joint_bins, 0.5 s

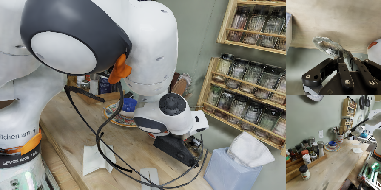R joints 84 -46 -116 -143 8 197 -68, 540 -249 66, 70 8 -71, -12 99 -1, 16. Camera -84 -513 495, 69 62 -37, 71 -68 17

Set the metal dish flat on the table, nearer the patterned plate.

128 129 128 128 126 127 130 1
